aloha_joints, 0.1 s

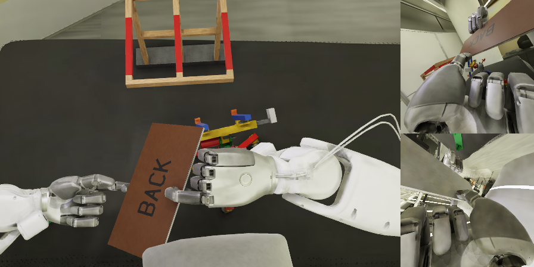R joints 91 -49 -5 118 -110 -30 24, 290 78 345, 1 83 -56, -11 -56 -82, 3, tips -42 -86 190, -41 -93 190, -28 -73 100, -8 -77 94, 10 -85 84. L joints 134 -87 -71 110 44 34 -39, 315 195 262, 1 -87 49, -9 -49 -87, 29, tips -50 73 194, -48 111 192, -28 77 99, -7 79 94, 11 85 83. Camera 170 35 1015, 32 1 -95, 2 -100 0
[2.342, -1.525, -1.235, 1.928, 0.767, 0.597, -0.680, 0.31, -0.050, 0.073, 0.194, -0.048, 0.111, 0.192, -0.028, 0.077, 0.099, -0.007, 0.079, 0.094, 0.011, 0.085, 0.083, 1.596, -0.858, -0.086, 2.064, -1.927, -0.518, 0.413, 0.03, -0.042, -0.086, 0.190, -0.041, -0.093, 0.190, -0.028, -0.073, 0.100, -0.008, -0.077, 0.094, 0.010, -0.085, 0.084]

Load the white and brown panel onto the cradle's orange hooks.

[2.355, -1.526, -1.226, 1.933, 0.740, 0.549, -0.674, 0.37, -0.051, 0.072, 0.195, -0.048, 0.112, 0.193, -0.028, 0.077, 0.099, -0.007, 0.079, 0.094, 0.011, 0.085, 0.083, 1.676, -0.926, -0.050, 2.106, -1.781, -0.345, 0.376, 0.00, -0.043, -0.085, 0.190, -0.041, -0.093, 0.190, -0.028, -0.073, 0.099, -0.008, -0.077, 0.094, 0.010, -0.085, 0.084]
